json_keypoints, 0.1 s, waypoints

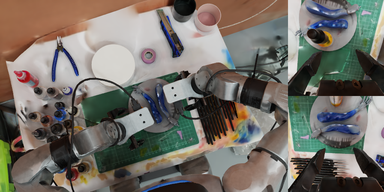R 240 -125 33, -2 35 -94, 100 3 -1, 70. L 195 26 31, 6 -41 -91, -99 -17 1, 82. Camera 140 13 866, 15 -4 -99, -28 -96 0
{"right": {"points": [242.5, -167.9, 145.1, 194.9, -126.9, 33.5, 284.9, -124.1, 32.4]}, "left": {"points": [187.1, 74.9, 140.8, 144.3, 17.8, 31.7, 245.1, 34.8, 31.1]}}

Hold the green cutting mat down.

{"right": {"points": [241.7, -166.7, 133.6, 193.4, -125.8, 22.2, 283.1, -122.1, 20.8]}, "left": {"points": [186.6, 77.3, 129.4, 144.2, 18.9, 20.8, 245.0, 35.9, 20.4]}}
